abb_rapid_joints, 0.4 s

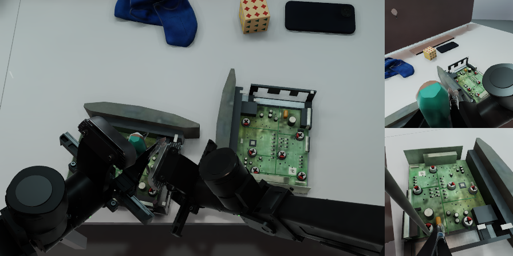R joints 54 95 40 22 -9 -11, 230 69 64, 33 77 -55, 92 -39 1, 0. L joints -49 44 37 -7 -6 2, 228 80 251, 70 -66 -29, -68 -73 0, 19. Camera 11 -2 847, 38 2 -93, 0 -100 -2
T_ROB_R: MoveAbsJ [54.1,94.9,40.2,22.3,-8.7,-10.5], vmax, fine, tool0;
T_ROB_R: g_MoveTo 0.0;
T_ROB_L: MoveAbsJ [-48.9,43.6,36.9,-7.5,-6.4,2.2], vmax, fine, tool0;
T_ROB_L: g_MoveTo 18.8;

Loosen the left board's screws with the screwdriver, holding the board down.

T_ROB_R: MoveAbsJ [53.9,95.4,40.0,20.5,-8.7,-10.4], vmax, fine, tool0;
T_ROB_L: MoveAbsJ [-64.8,49.0,38.7,-8.2,-40.3,-9.9], vmax, fine, tool0;
T_ROB_L: g_MoveTo 0.0;
